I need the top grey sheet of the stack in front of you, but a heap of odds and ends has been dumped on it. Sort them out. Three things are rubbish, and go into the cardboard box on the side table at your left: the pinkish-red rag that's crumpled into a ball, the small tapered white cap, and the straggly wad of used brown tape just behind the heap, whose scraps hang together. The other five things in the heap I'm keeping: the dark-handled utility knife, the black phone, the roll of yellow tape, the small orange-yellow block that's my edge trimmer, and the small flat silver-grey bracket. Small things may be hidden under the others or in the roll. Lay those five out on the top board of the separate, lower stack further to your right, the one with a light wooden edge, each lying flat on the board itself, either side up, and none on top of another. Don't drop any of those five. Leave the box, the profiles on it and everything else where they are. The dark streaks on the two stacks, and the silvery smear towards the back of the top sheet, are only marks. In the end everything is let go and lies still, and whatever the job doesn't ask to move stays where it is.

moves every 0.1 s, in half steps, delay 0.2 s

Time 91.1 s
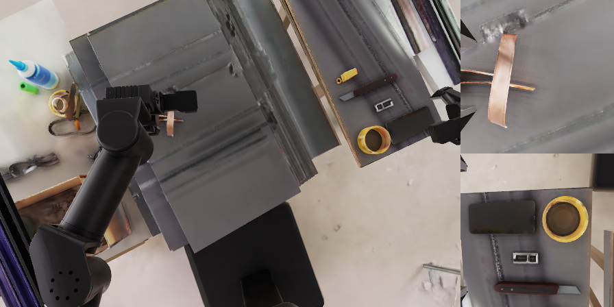C588 R650723279495599510462489592107e652632199 L458723282500600500507500400063e441648200

L501526498
L501514498500500500460
L500506500500500500460
L500504500500500500460
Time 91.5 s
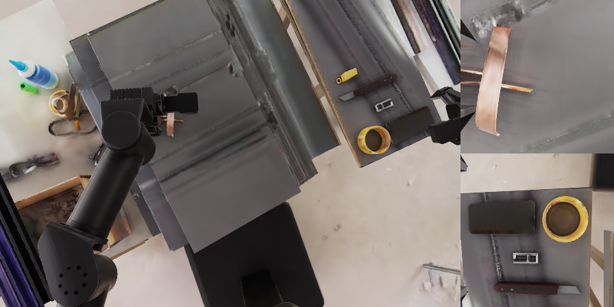C588 R650723279495599510462489592107e652632199 L458728282500600500507500400063e443650201

L501504498500500500467
L501504498500500500467
L501504498500500500467
L501484498
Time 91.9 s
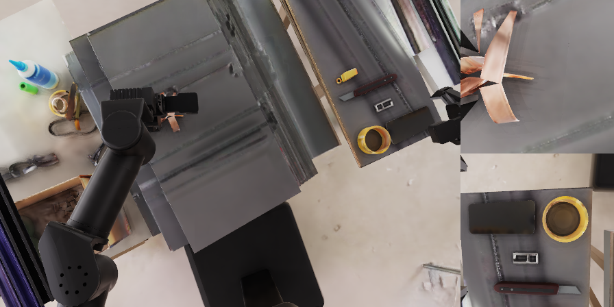C588 R650723279495599510462489592107e652632199 L458728282500600500507500400040e443650201

L501466498
L495440497500502500490
L490426493502506501490
L478426482503512499490
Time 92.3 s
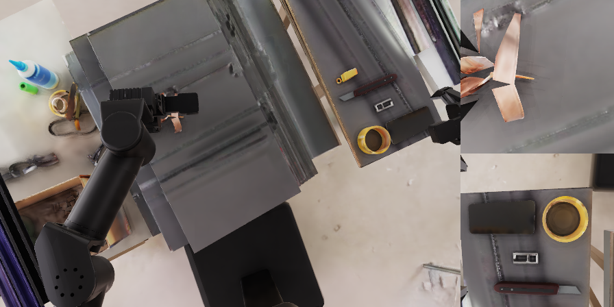C588 R650723279495599510462489592107e652632199 L458726281500600499507499400040e442649200

L468432470503516499490
L473460482502508501490
L490482497
L502494501
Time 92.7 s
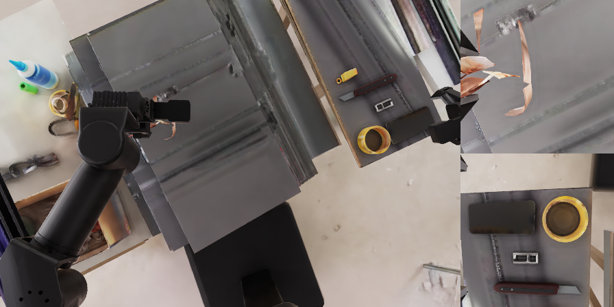C588 R650723279495599510462489592107e652632199 L455714277500600500499500400040e432642196

L502496501
L502496501
hold
hold
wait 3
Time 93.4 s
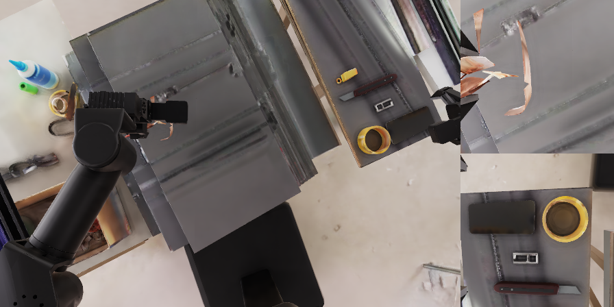C588 R650723279495599510462489592107e652632199 L453711277500600500498500400040e430641195

L495500497e495502497
L480504495501504498490e486504488
L461512489504508497490e471508477
L438520480505512498490e457512465
L421522470504516497490e448516452
L407524458504518497490e440518441
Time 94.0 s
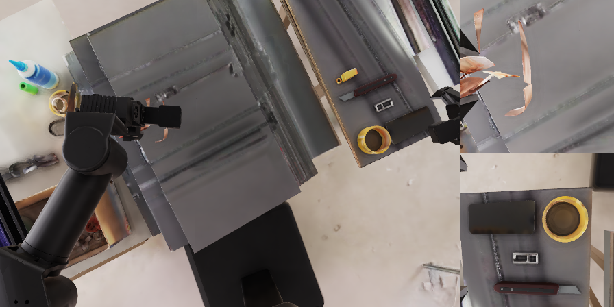C588 R650723279495599510462489592107e652632199 L448712275500600502493502400040e427642192

L398528445505518498490e436518428
L393530428505520498490e435516416
L392528412504522500490e437512408
L392526399502522501490e442508402
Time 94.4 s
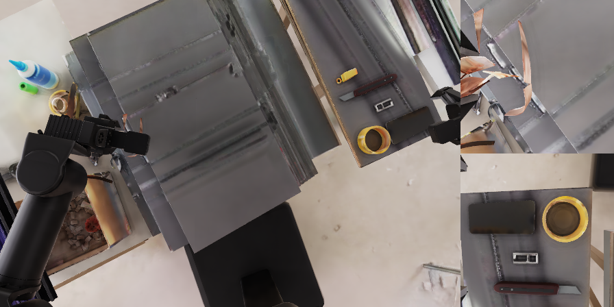C588 R650723279495599510462489592107e652632199 L430717266502600506477506403040e415645180

L396522385500524500490e448504398
L403520376499524502490e456500395
L411516370496522503490e464494397
L422512369495520502490e472490403
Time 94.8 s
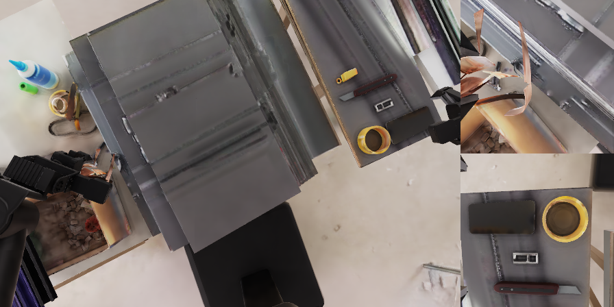C588 R650723279495599510462489592107e652632199 L412721249502600507461507408040e405646164

L433506375495518502490e480488410
L445502385495516502490e488488422
L459500403493514501490e494488436
L471500425494510499490e496490455
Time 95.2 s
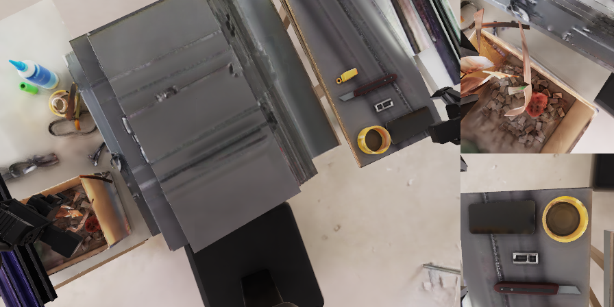C588 R650723279495599510462489592107e652632199 L395723220500600503445503417040e399644143

L484500456e498494472
L494500481e498496486
L500500496
hold
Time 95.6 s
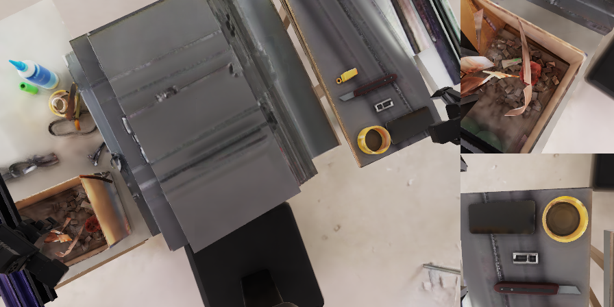C588 R650723279495599510462489592107e652632199 L390723208500600500440500420040e398642135

hold
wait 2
L499512502e500504504
L499546511499498497490e502514523
L502588519498496495490e507526548
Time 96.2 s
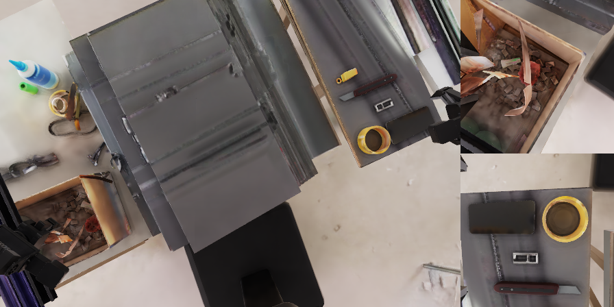C588 R650723279495599510462489592107e652632199 L390723208501600500440501420040e398643136

L501622521496494494490e512538566
L496638516495496497490e520546577
L493640510e528550579
L489628504496502503490e532548574
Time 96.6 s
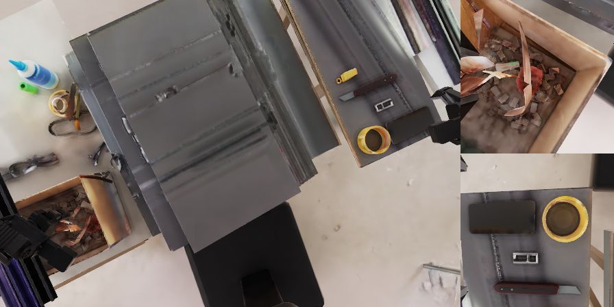C588 R650723279495599510462489592107e652632199 L389741212504600501442503418040e400648145

L487606500497504505490e531542563
L487578498498506508490e528532547
L492546498499504506490e519520530
L498520495e510510512
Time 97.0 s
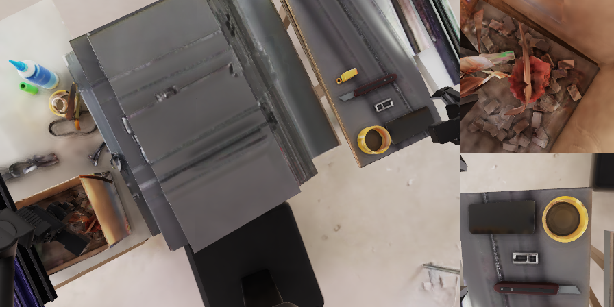C588 R650723279495599510462489592107e652632199 L386764214502600501441502419039e406656158

L498506499
hold
hold
hold
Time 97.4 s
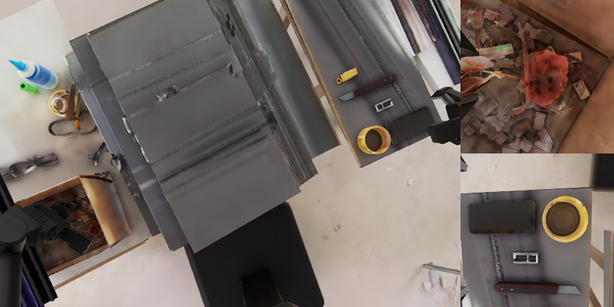C588 R650723279495599510462489592107e652632199 L385768214500600500440500420039e407658161

hold
hold
hold
L500500500500500500523
L500500500500500500523
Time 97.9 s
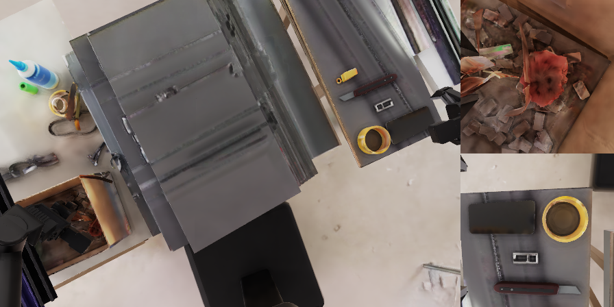C588 R650723279495599510462489592107e652632199 L386768214500600500440500420039e408658161

L500500500500500500519
L501500498500500500506
hold
hold
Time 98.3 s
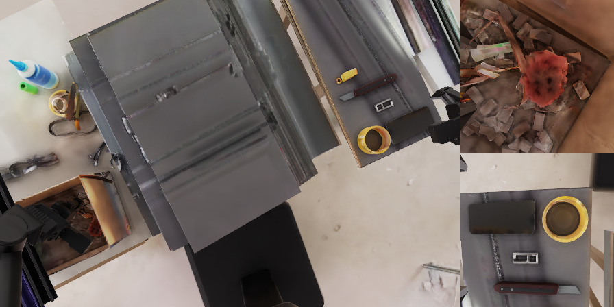C588 R650723279495599510462489592107e652632199 L386768214500600500440500420060e408658161

hold
hold
L500474500
L500450500
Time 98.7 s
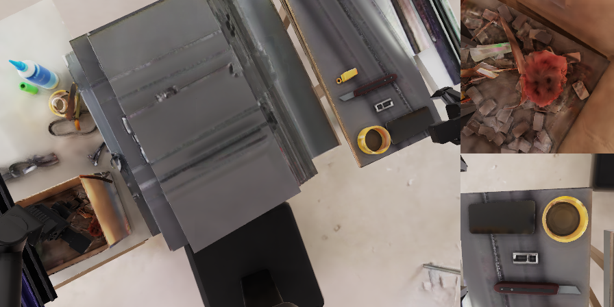C588 R650723279495599510462489592107e652632199 L386768214500600500440500420062e407658160

L496418507
L496400507
L497390510
L498390508
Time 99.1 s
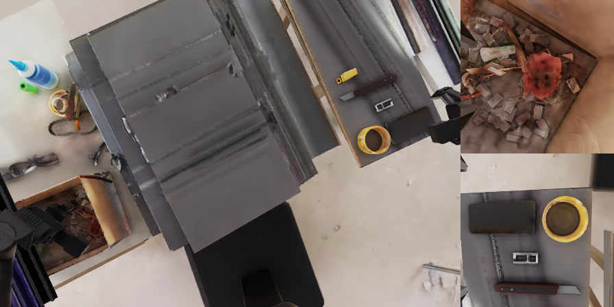C588 R650723279495599510462489592107e652632199 L386757213500600499440499420062e404652155

L498390508503502499540
L498392508503500499540
L497392510504500500533
L498392508504500500514
